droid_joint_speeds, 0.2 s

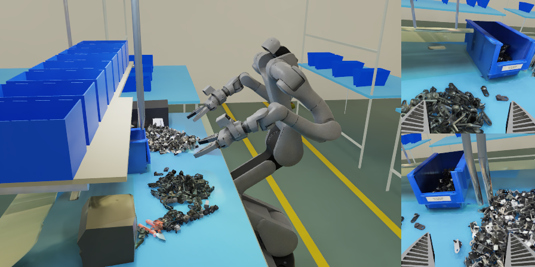R joints -115 -5 36 -166 29 -67 24, 380 -243 195, 81 28 -52, 23 -96 -16, 105. L joints 117 6 -32 -166 -28 62 -21, 389 225 195, 82 -29 -50, -26 -96 13, 112. Camera 548 1782 841, -10 -93 -34, -99 11 0

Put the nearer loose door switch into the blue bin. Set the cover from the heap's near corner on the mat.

[0.69, -0.56, 0.24, 0.47, 0.58, -0.71, 0.14, 0.18, -0.61, 0.81, -0.03, 0.27, -0.13, 0.61, -0.27, 0.12]
